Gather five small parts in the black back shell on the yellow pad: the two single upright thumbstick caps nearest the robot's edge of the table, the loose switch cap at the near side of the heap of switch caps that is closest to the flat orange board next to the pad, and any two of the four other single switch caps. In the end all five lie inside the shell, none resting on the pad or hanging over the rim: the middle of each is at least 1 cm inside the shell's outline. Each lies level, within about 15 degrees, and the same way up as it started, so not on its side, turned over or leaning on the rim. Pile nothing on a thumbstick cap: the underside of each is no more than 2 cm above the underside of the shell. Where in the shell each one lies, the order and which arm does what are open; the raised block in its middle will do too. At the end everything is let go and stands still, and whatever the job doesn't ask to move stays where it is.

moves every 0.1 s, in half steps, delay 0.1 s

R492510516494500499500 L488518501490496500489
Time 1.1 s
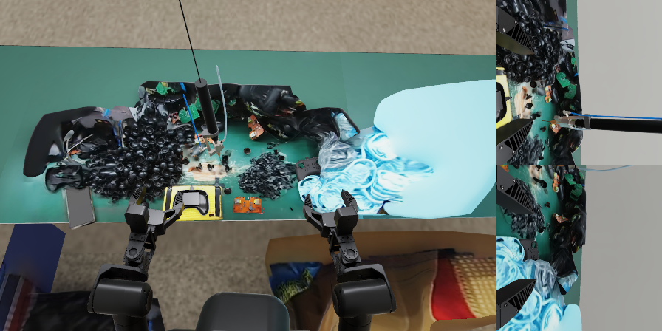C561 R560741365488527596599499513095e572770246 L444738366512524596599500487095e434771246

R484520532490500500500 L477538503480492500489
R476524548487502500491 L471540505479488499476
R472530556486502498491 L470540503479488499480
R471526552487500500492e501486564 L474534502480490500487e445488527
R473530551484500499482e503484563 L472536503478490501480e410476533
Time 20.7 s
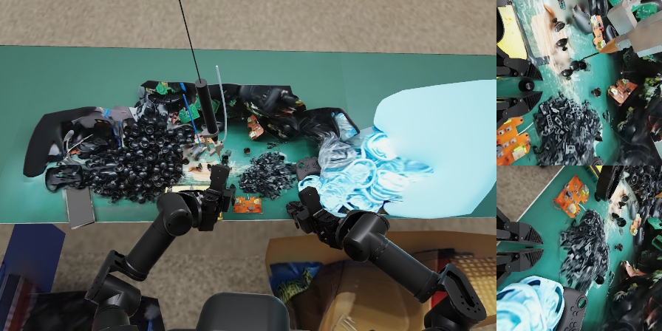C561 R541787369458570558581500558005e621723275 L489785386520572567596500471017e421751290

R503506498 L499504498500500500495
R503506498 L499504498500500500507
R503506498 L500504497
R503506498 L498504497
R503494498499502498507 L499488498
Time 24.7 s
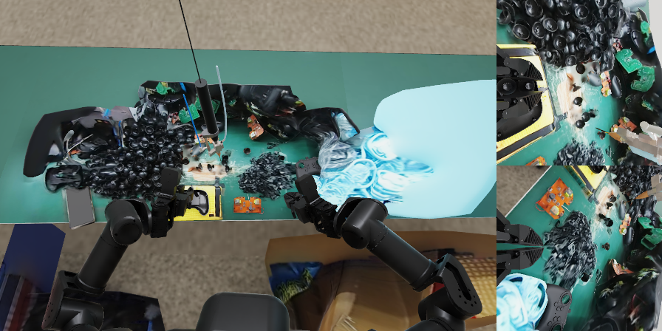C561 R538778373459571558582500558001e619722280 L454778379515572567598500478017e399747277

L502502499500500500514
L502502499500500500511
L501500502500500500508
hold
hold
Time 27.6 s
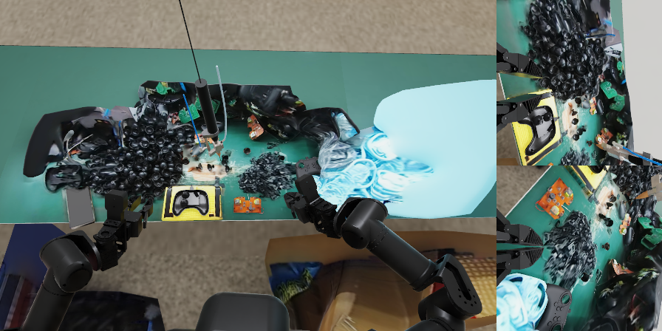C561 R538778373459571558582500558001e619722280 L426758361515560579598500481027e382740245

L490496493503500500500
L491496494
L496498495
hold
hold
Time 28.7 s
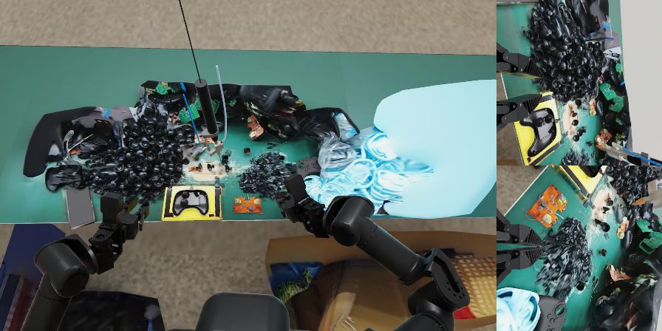C561 R529777374461571559583499556001e613725285 L424758360515559579598500482027e383740243

R432498496
R429498496500502500500
R426496496500504500500e442534529
R455498497e464524515
R455498497
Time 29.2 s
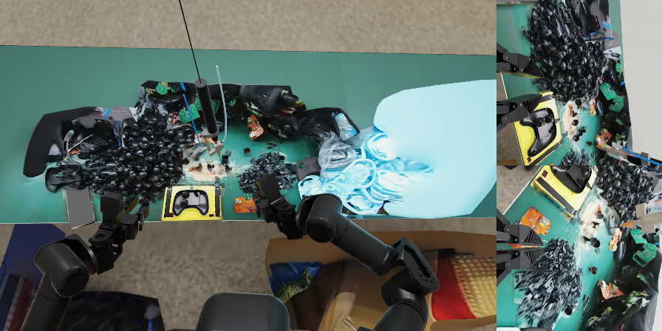C561 R511776373463571560585499553001e601732293 L424758360515559579598500481027e383740243

R444498500498504501500
R424496495498504501500
R456498498
R456496498
R444498502500504500500
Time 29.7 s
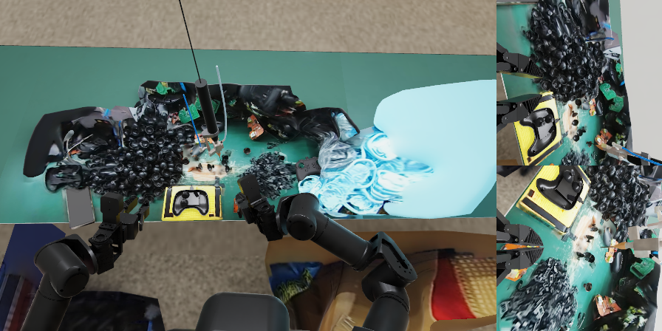C561 R499776373465571561586499551001e590736298 L424758360515559579598500481027e383740243

R424496495500504503500e431524515
R455498497e456518505
R458500497
R446500501500504500500
R425496497500504500500
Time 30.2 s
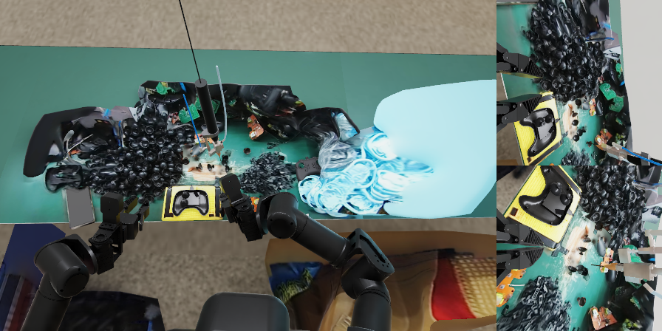C561 R484775373466571562587500548001e578739301 L424758360515559579598500481027e383740243

R457498500
R457498500
R448500501
R438500494498500501500
R454506499
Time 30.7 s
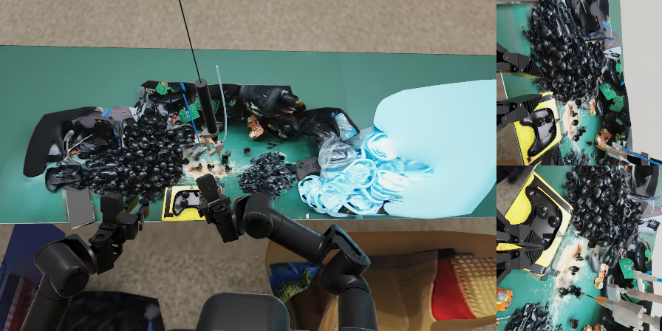C561 R468775372467571562588500547001e564739304 L424758360515559579598500481027e383740243

R464510502e476484511
R471510502e484482512
R477508500
R486506498
R492508499
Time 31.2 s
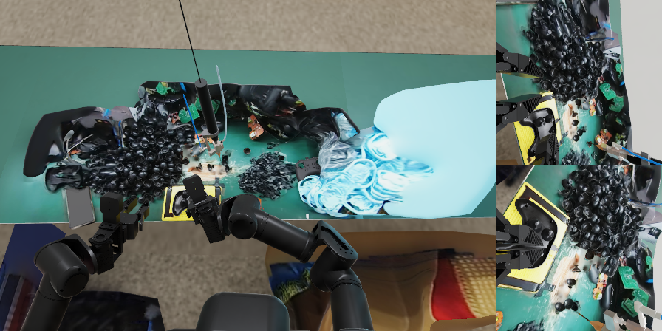C561 R462777372467571562588500547001e558737306 L424758360515559579598500481027e383740243

R494512502e503490508
R492514499e503488508
R497514502
R498512501
R500510500
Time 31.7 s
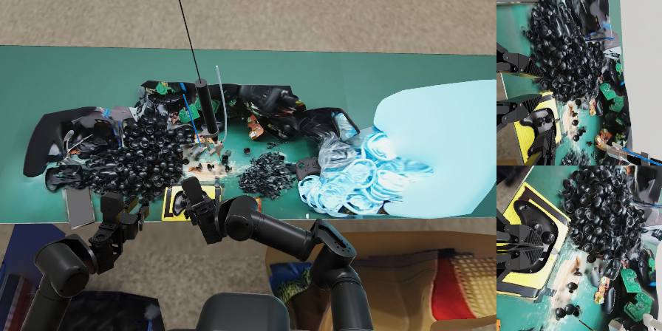C561 R460779372467571562588499547001e558735307 L424758360515559579598500481027e383740243

R499508498
R499508498498502501514e506492505
R499504498498502501511e505490506
R503502500502500499507
R504502502
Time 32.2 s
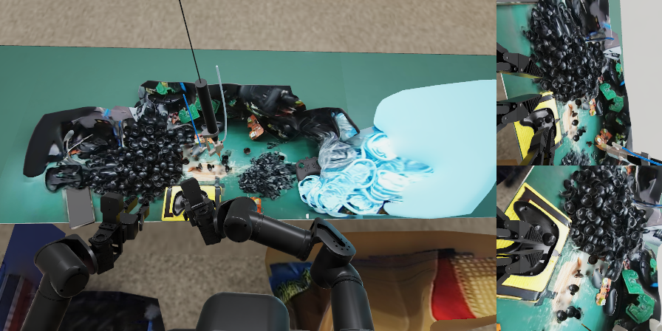C561 R459780372467571562589500547010e558734307 L424758360515559579598500481027e383740243

R504502502
R504502502
hold
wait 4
R500490500
R502480499
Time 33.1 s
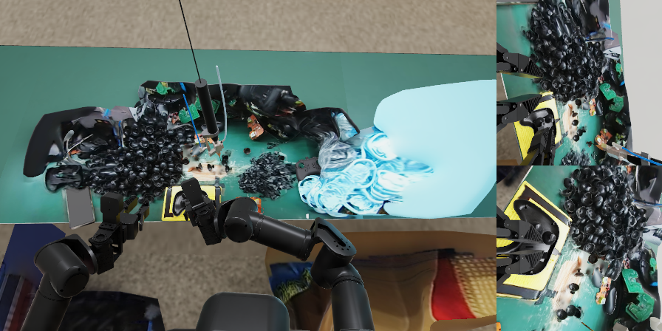C561 R460781372468571563589500546011e559734308 L424758360515559579598500481027e383740243

R510466500500494500500
R520458503500488500500
R533468507499478498500
R540482507498468497500e560452517
R550492510499468496500e564450514
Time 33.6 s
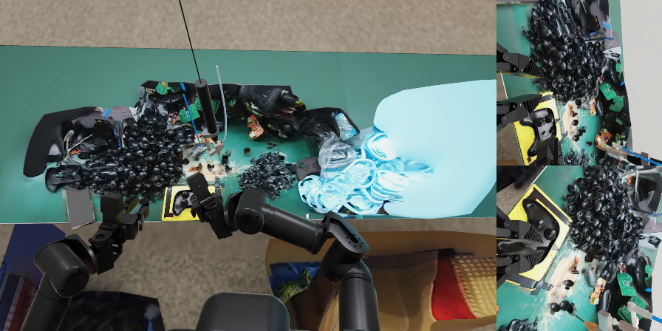C561 R465775372460572557582500557011e566729310 L424758360515559579598500481027e383740243

R549496508501468494500
R548502507499466496500
R549500508499466496500
R550502507500468493500
R549502505500466493500
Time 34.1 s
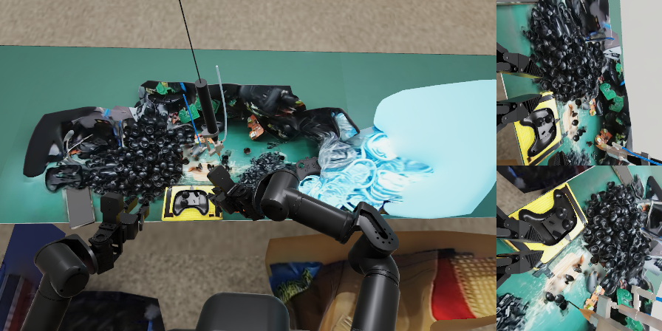C561 R478775374447574541560498580011e580717312 L424758360515559579598500481027e383740243

R549504505498466494506
R549504508499468496506
R549504508499468496505
R552506509498468494500
R550506510498468494500
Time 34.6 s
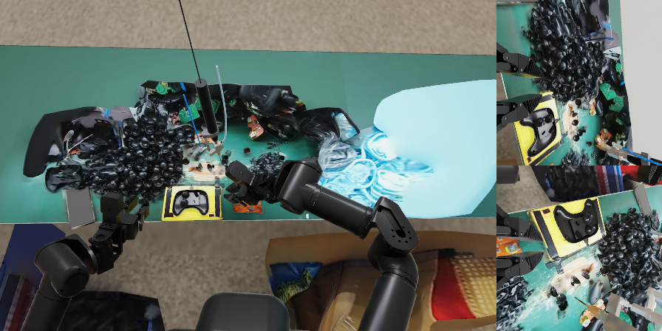C561 R490776375440577521531498595016e588709311 L424758360515559579598500481027e383740243

R550508510499468496500e512492496
R550508510499468496500e508500497
R549510508498468497500
R549514508498468494500
R548514511498470494500
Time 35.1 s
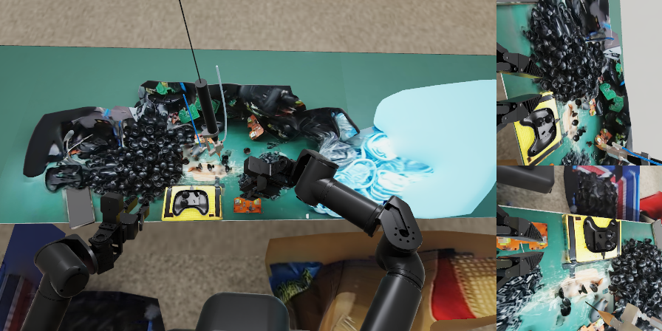C561 R503778376440580500499499600017e590707310 L424758360515559579598500481027e383740243

R525506506499482498500
R523508507500490497500
R521510501499486498500
R524512505499488498500
R517512502499492498500
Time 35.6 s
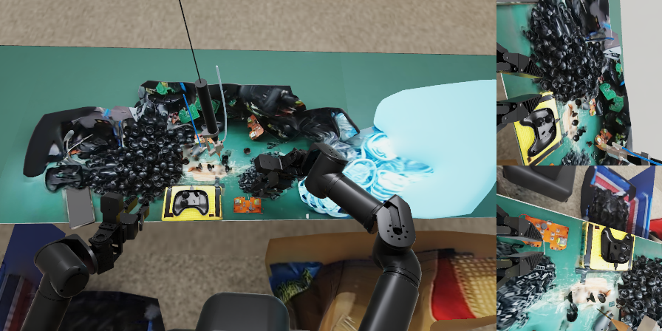C561 R511780378443582490482500598017e588707311 L424758360515559579598500481027e383740243

R511510502
R507508500
R507508500
R510510500
R513510500
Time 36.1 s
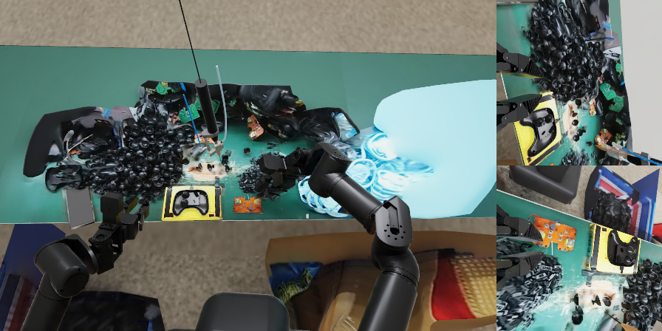C561 R515782378444582488480500598017e588708311 L424758360515559579598500481027e383740243

R510508500
R503504500
hold
hold
hold
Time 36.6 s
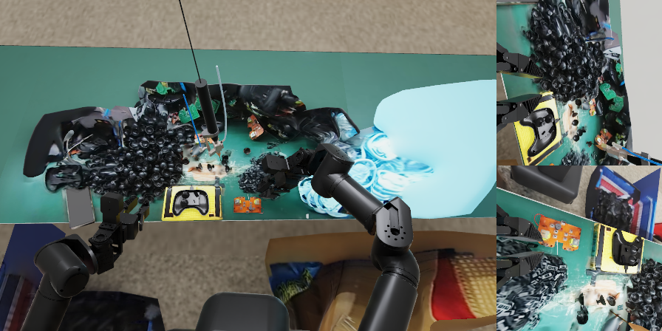C561 R516784378444582488480500598017e588709311 L424758360515559579598500481027e383740243

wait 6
R500510497501502502500
R500522497501504502500
R502522496
R502514499
R501510502
R501512502
